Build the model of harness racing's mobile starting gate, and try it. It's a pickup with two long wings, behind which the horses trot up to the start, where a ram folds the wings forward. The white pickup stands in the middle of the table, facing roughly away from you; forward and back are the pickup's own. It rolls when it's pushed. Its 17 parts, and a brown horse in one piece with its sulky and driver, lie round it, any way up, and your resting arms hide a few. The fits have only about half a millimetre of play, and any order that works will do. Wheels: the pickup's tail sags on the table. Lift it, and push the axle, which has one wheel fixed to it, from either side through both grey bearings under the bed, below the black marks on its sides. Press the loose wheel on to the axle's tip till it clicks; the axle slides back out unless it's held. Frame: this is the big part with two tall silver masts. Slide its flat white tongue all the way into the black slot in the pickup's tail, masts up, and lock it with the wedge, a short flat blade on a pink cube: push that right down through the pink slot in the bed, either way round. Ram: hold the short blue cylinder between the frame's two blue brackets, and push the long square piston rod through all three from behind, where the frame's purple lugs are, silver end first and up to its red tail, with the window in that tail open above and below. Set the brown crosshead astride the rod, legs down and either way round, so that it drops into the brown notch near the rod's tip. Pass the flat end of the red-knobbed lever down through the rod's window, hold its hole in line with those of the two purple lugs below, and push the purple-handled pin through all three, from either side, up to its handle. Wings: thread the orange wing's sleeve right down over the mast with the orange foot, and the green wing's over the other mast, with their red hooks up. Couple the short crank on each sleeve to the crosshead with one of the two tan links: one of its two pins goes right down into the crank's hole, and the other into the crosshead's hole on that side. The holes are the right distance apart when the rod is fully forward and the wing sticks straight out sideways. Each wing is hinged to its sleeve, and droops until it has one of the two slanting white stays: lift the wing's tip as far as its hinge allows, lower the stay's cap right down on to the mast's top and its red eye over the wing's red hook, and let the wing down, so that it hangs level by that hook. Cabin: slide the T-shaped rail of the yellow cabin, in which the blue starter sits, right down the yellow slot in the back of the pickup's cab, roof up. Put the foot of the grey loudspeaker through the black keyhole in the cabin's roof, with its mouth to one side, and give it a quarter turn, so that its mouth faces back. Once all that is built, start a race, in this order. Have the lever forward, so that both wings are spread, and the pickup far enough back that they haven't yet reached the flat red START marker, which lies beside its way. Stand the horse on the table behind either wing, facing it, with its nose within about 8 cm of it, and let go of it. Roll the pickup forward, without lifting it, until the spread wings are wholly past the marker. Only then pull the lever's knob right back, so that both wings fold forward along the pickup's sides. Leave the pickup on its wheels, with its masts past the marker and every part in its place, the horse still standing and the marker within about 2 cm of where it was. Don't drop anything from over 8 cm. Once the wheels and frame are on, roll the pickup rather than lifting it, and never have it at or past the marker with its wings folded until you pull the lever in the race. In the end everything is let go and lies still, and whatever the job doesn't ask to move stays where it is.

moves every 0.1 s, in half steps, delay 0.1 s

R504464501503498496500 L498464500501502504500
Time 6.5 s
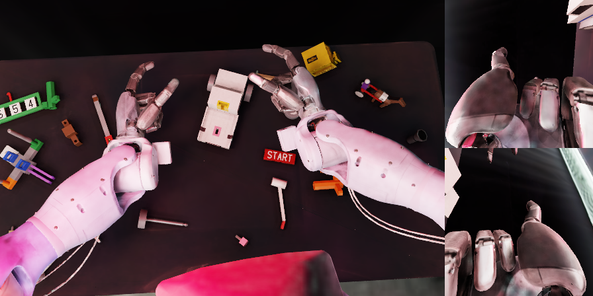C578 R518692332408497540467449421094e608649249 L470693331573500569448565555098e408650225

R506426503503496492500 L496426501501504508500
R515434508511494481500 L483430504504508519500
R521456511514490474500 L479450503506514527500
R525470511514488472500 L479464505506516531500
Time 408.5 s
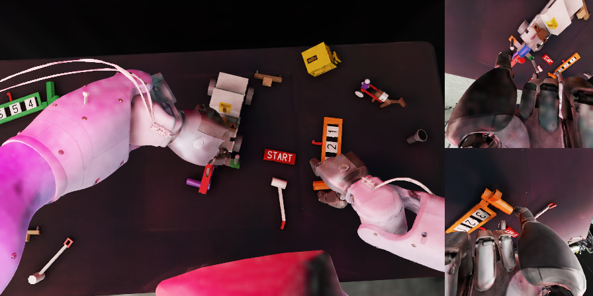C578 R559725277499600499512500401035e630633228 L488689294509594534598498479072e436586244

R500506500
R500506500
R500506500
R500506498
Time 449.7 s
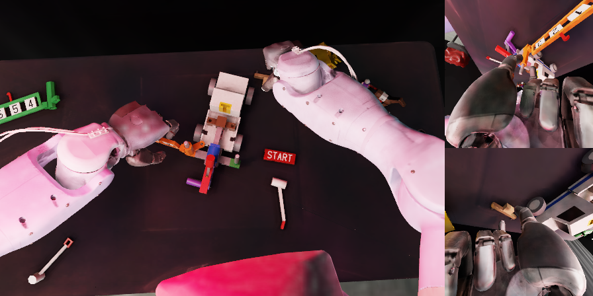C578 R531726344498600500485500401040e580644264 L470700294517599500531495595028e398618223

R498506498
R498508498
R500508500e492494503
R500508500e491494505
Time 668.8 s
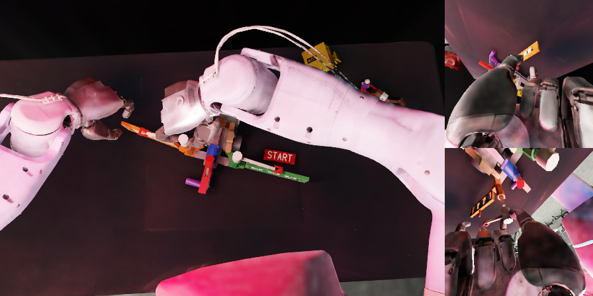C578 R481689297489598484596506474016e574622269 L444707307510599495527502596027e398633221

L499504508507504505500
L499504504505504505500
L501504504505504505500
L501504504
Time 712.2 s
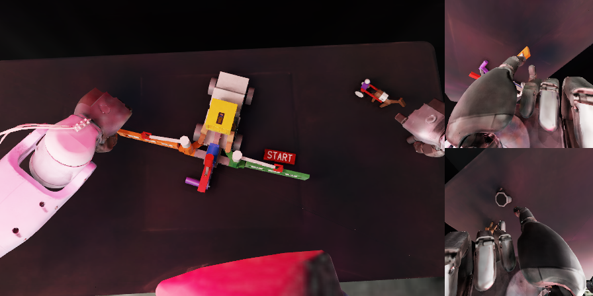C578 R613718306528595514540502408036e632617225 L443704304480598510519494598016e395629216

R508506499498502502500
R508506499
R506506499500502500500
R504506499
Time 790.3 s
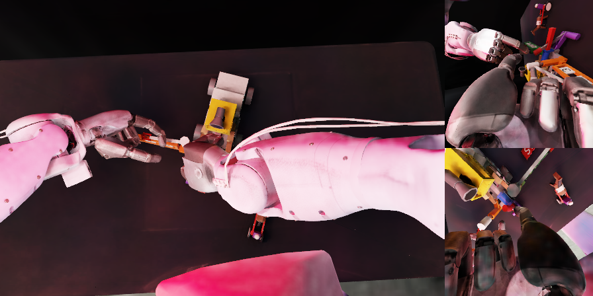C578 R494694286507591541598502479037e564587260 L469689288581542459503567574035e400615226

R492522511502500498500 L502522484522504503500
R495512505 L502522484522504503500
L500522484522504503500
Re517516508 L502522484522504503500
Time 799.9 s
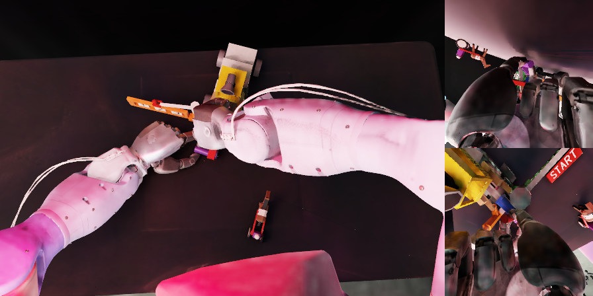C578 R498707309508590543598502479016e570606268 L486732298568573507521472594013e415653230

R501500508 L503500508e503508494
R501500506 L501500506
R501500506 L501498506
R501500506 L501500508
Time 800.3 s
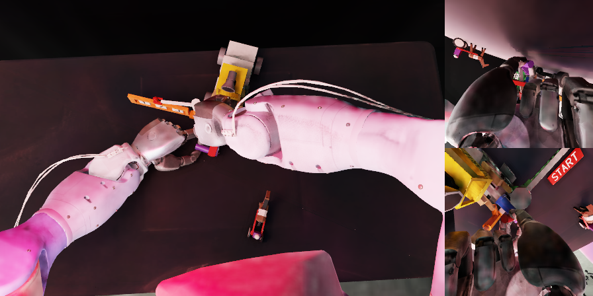C578 R499707311508590543598502479016e570607268 L487732299567574507521473594013e416654230

R501500506 L501500508
R501500506 L503498508
R501500506 L503498506
R501500506 L501500506
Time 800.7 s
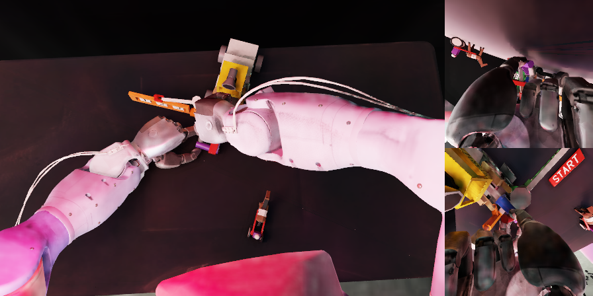C578 R499707312508590543598502479016e570607268 L487732300567574507521473594013e417655231

R501500506 L501500508
R501500506 L503500508
R501500504 L501500506
L500498502
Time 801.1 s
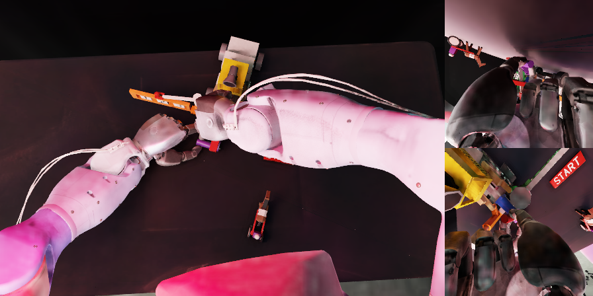C578 R499707313508590543598502479016e570607268 L488732302567574507521473594013e418655232

hold
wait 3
R498498498
R499498496
R497496492
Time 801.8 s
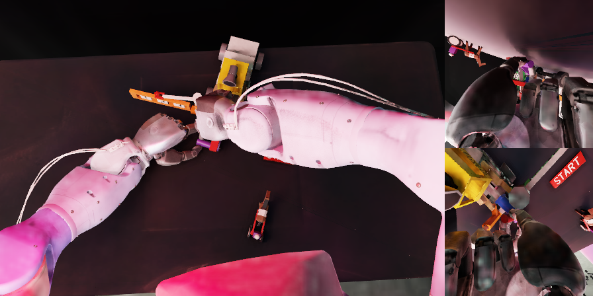C578 R499707313507590543598502479016e570607268 L488732302568573507521473594013e418655232

R496494487
R494492481
R495492479
R493494477
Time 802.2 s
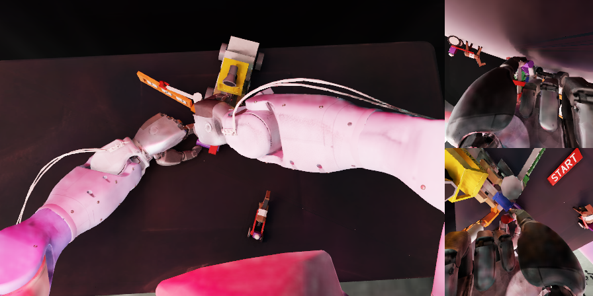C578 R499706310507590543598502480016e570606268 L488732302568573507521473594013e418655232

R493494477
R494496483
R496498483
R494498481
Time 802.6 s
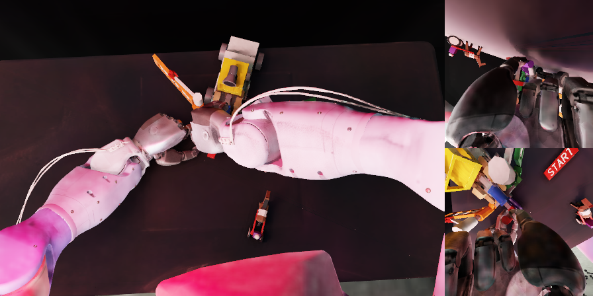C578 R497705306507590543598502480016e571604267 L488732302567574507521473594013e418655232

R494498481
R496498487
R495500489
R496500487
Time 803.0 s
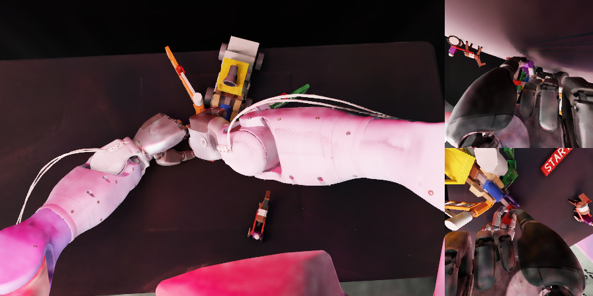C578 R496705303508590543598502479016e571604267 L488732302567574507521473594013e418655232

R496500485
R496500487
R497500490
R497500490
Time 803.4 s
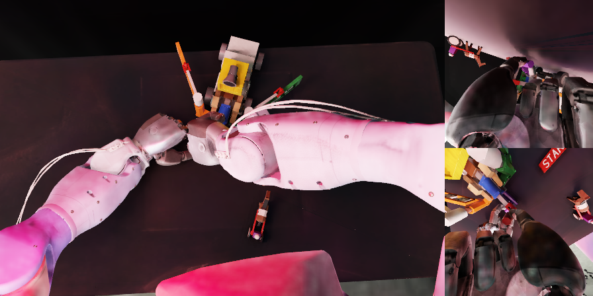C578 R496705300507590543598502479016e570604267 L488732302567574507521473594013e418655232

R497500492
R497500492
R497500492
R497500492
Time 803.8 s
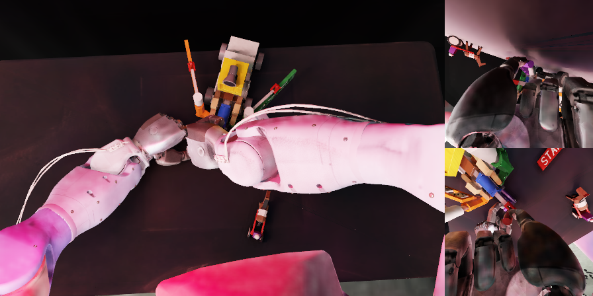C578 R495705299508590543598502479016e570604267 L488732302567573507521473594013e418655232

R497500494
R497500496
R497502494
R497502492
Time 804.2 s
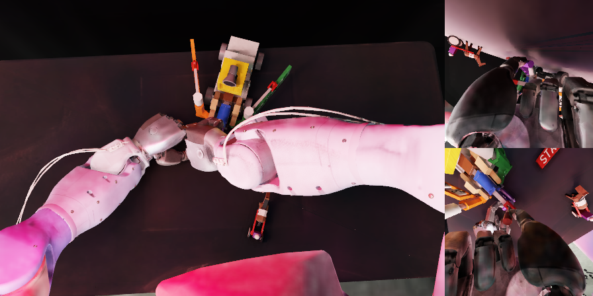C578 R495705298508590543598502479016e570604267 L488732302567573507520473594013e418655232

R497502492
R497502492
R499500494
R499500494
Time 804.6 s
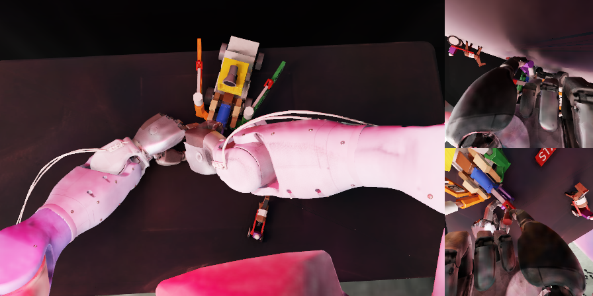C578 R495705296507590543598502479016e570604267 L488732302567573507520473594013e418655232

R499502494
R499500496
hold
hold
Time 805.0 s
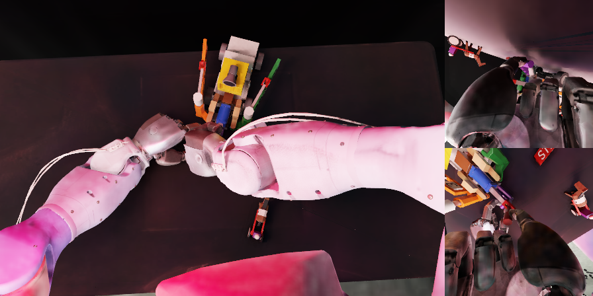C578 R494705295507590543598502479016e569604267 L488732302568573507520473594013e418655232

hold
hold
R498502498
R497502496
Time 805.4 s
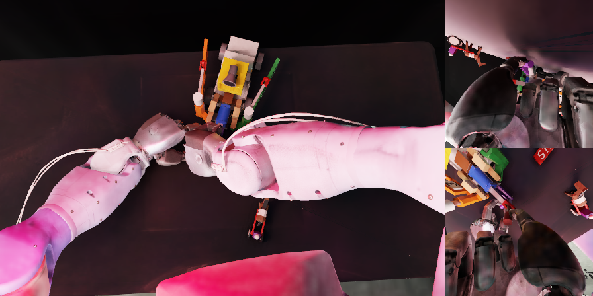C578 R494705295508590543598502479016e569604267 L488732302568573507520473594013e418655232

R497502494
R499502492
R499502494
R499502496
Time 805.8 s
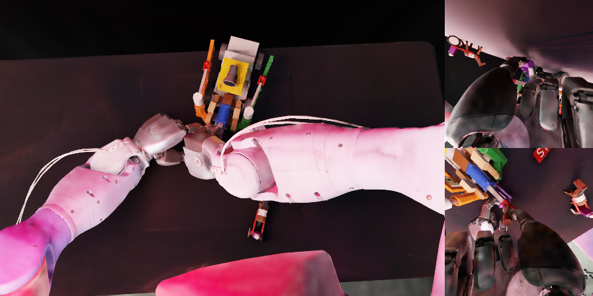C578 R494706294508590543598502479016e569604267 L488732302568573507521473594013e418655232

R499502496
R499502494
R499502496
R499502496
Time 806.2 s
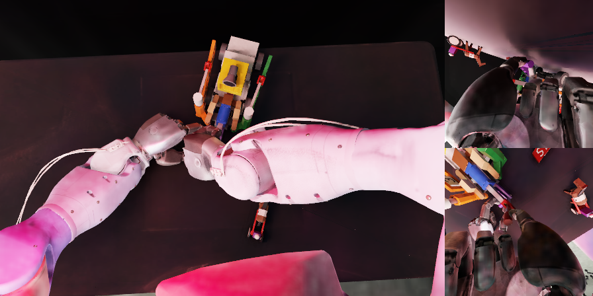C578 R494706294508590544598502479016e569604267 L488732302567573507521473594013e418655232

R499502496
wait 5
R498500498498500500514 L500500500500500500515
R498500498498500500514 L500500500500500500515
R500500500500500500507 L500500500500500500511
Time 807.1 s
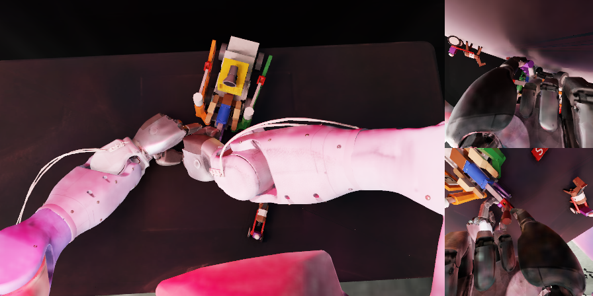C578 R494706293508590543598501479024e569604267 L488732302568573507521473594017e418655232

hold
hold
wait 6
R501498504 L495492493
R503498506 L489484488
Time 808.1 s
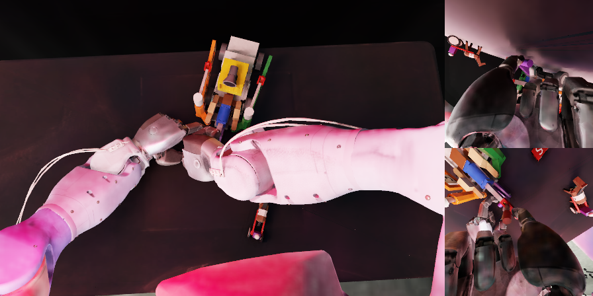C578 R494706293508590543598501479027e569604267 L488731302568573507521473594023e417655231

R503496508 L483480490
R503496510 L483480488
R503496510 L483480488
R503498506 L489486490
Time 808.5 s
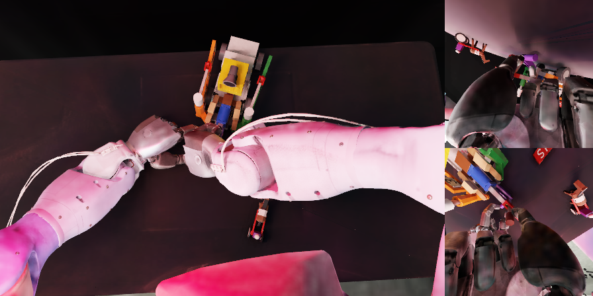C578 R494705295508590543598501479027e569604267 L485727299568573507521472594023e412651229

R503496506 L487486494
R503496508 L483482494
R503496508 L480480495
R505496509 L480480495
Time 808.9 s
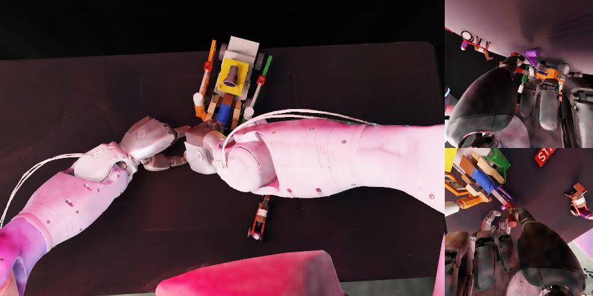C578 R495705297508590543598501479027e570603267 L482723298568573507520472594023e409648227

R505494509 L481480493
R503496506 L486486496
R505494507 L484488498
R511492508 L482482498
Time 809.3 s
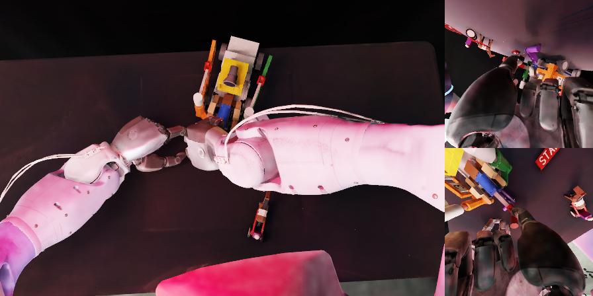C578 R496704298508590543598501479027e571603267 L478720297568573507520473594023e405646225

R513490508 L480480497
R513490508 L480480497
R511490508 L478480499
R507492505 L484484500
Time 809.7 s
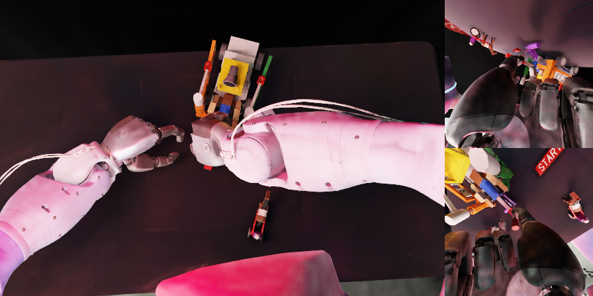C578 R498702300508590543598501479027e573601266 L474716296567574507521473594023e403643223

R514490500 L494494499
R521486497
R523484495
R523484493
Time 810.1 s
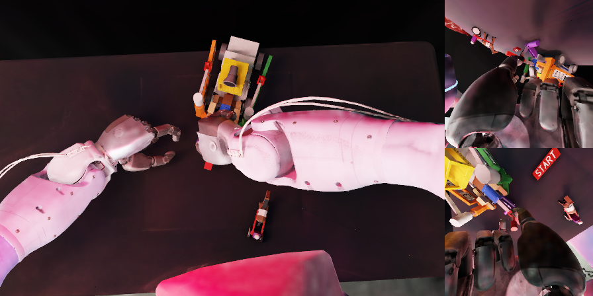C578 R502699300508590543598501479027e576599265 L473715296567574507520473594023e402642222

R523484495
R521486495
R517488496
R519488494
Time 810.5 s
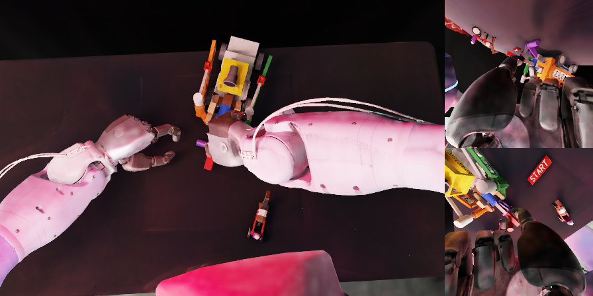C578 R506696299508590543598501479027e581596263 L473715296567574507521473594023e402642222

R521486493
R521484493
R521484493
R523486493 Le499508492
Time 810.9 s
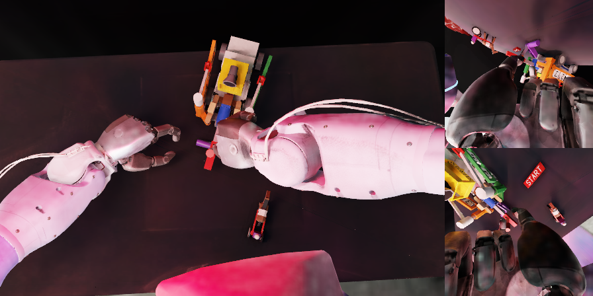C578 R511693297508590543598501479027e585593261 L473715296567573507521473594023e402642222

R523486491 Le499508492
R517488492
R517488494
R521486493
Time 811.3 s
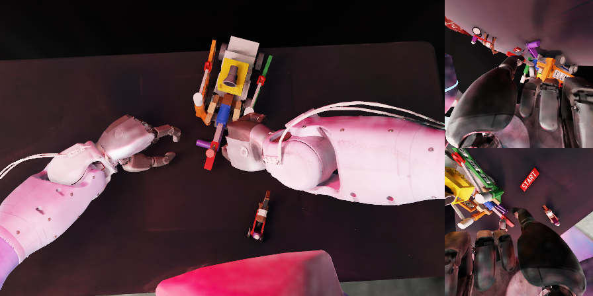C578 R515690295508590543598501479027e590591258 L473715296567574506521473594023e402643221

R523484493
R523484493
R521486493
R519488492
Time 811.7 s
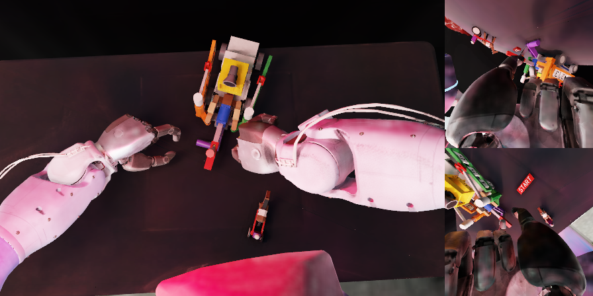C578 R520687294508590543598501479027e594589255 L473714296568573507521472594023e402643221

R517488494
R510492497
R508494497
R511492495
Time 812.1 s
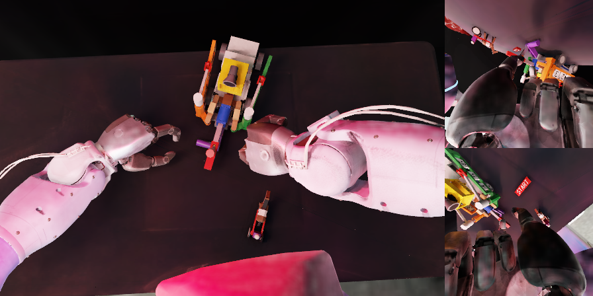C578 R523685293508590543598501479027e598587252 L473715296568573507521472594023e402643221

R513492496
R513492496
R511492495
R509494495
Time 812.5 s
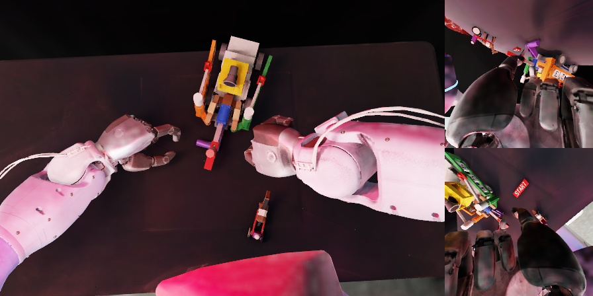C578 R525683292508590543598501479027e600586250 L473715296568573507521473594023e402643221

R508494497
R508494497
R506496497
R504496499
